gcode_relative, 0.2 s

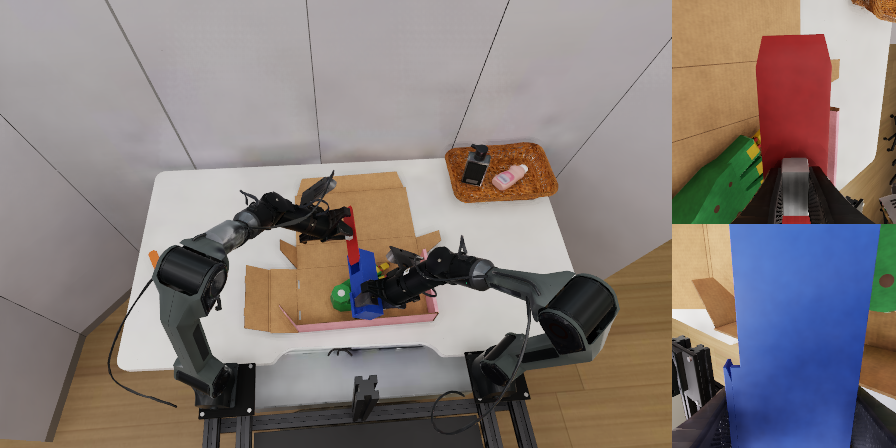R 146 -45 143, -6 64 -76, 5 -76 -64, 56. L 319 1 164, 8 -73 -68, 3 -68 73, 14. Camera -147 23 1051, 48 0 -88, -4 -100 -2

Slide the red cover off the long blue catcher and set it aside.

T1 G91 G1 X1.5 Y-2.4 Z-0.5 A0.4 B-1.0 C-0.6 S15.7
T2 G91 G1 X-2.6 Y-2.3 Z-3.0 A0.1 B1.0 C-1.1 S0.0
